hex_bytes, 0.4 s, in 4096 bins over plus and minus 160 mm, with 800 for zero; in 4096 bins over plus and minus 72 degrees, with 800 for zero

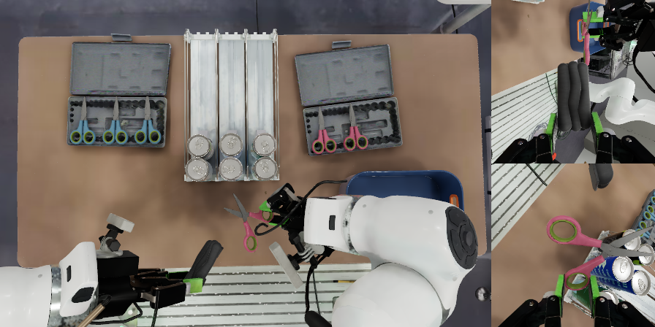R 68 657 -70, -57 82 -1, -51 -34 79, 33. L -84 591 -183, 81 58 -8, 58 -82 -1, 43. Camera 856, 3 100 5, 100 -3 0

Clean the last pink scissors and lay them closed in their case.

8017FE7FB800800800FF37C08F9AEC800800800F87
